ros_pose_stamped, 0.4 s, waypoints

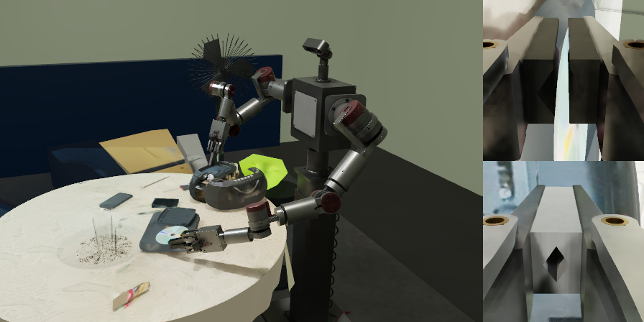R 411 -187 155, 33 19 -92, 51 -86 1, 0. L 697 307 52, 73 -61 -31, 24 -19 95, 4. Camera 930 1682 870, -32 -88 -34, -94 34 0
right_pose: {position: {x: 0.4108, y: -0.1866, z: 0.1552}, orientation: {x: -0.946, y: -0.258, z: -0.188, w: 0.047}}
right_gripper: {position: 0.0000}
left_pose: {position: {x: 0.6972, y: 0.3073, z: 0.0523}, orientation: {x: 0.732, y: 0.345, z: 0.249, w: 0.533}}
left_gripper: {position: 0.0043}

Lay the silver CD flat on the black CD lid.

right_pose: {position: {x: 0.4106, y: -0.1864, z: 0.1550}, orientation: {x: -0.947, y: -0.258, z: -0.188, w: 0.047}}
left_pose: {position: {x: 0.6930, y: 0.2959, z: 0.0896}, orientation: {x: 0.736, y: 0.345, z: 0.247, w: 0.528}}
left_gripper: {position: 0.0000}
